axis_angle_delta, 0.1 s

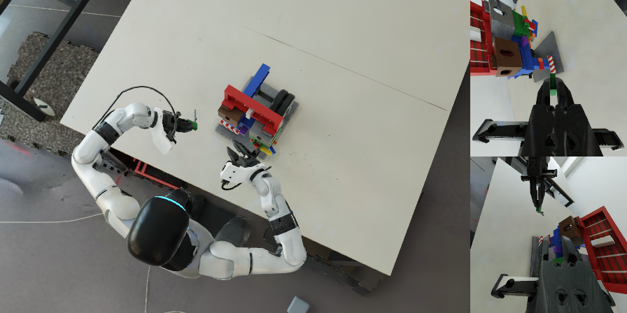R 308 -34 210, 46 84 -30, 75 -18 64, 24. L 322 113 157, 32 -73 -61, -64 31 -70, 11. Camera 27 -169 1398, 21 9 -97, 41 -91 0

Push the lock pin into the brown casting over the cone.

right position: -1.6 4.5 0.1; rotation: -0.30 -0.87 0.39 12.5; gripper: 2.5
left position: -0.9 -1.9 4.3; rotation: -0.99 -0.10 0.06 16.9; gripper: 0.0
